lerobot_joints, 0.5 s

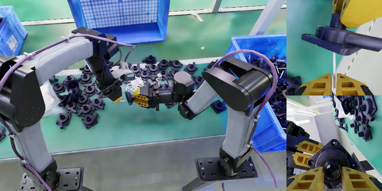R joints 31 111 30 74 -55 95, 256 -1 130, 7 100 -7, -19 -5 -98, 17. L joints -32 110 93 -81 27 25, 239 70 148, -34 -31 -89, -75 -48 46, 1. Camera -126 -2 719, 55 -4 -84, -7 -100 0
{"right_j1.pos": 30.6, "right_j2.pos": 110.5, "right_j3.pos": 29.8, "right_j4.pos": 74.0, "right_j5.pos": -54.9, "right_j6.pos": 95.1, "right_grip.pos": 18, "left_j1.pos": -32.5, "left_j2.pos": 109.9, "left_j3.pos": 92.9, "left_j4.pos": -80.8, "left_j5.pos": 26.6, "left_j6.pos": 25.1, "left_grip.pos": 2}

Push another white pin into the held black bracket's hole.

{"right_j1.pos": 30.6, "right_j2.pos": 110.5, "right_j3.pos": 29.8, "right_j4.pos": 74.0, "right_j5.pos": -54.9, "right_j6.pos": 95.1, "right_grip.pos": 0, "left_j1.pos": -33.1, "left_j2.pos": 110.4, "left_j3.pos": 93.6, "left_j4.pos": -80.0, "left_j5.pos": 26.7, "left_j6.pos": 24.2, "left_grip.pos": 0}
